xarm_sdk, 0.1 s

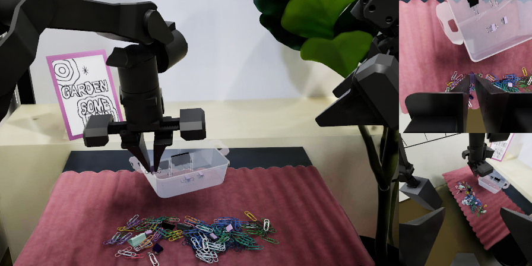R 136 -138 272, 42 61 -67, 82 -57 0, 86. L 331 69 91, 6 -7 -100, -12 -99 6, 5. Camera -287 76 462, 88 -12 -45, -14 -99 0
right.set_servo_cartesian([136.1, -138.5, 271.6, -179.8, -48.1, 55.2])
right.set_gripper_position(848)
left.set_servo_cartesian([330.7, 69.4, 90.9, 176.4, -4.0, -6.6])
left.set_gripper_position(52)

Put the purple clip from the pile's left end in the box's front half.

right.set_servo_cartesian([136.0, -138.4, 271.6, -179.8, -48.1, 55.2])
right.set_gripper_position(850)
left.set_servo_cartesian([378.9, 41.0, 89.2, 173.1, -4.3, 15.5])
left.set_gripper_position(0)
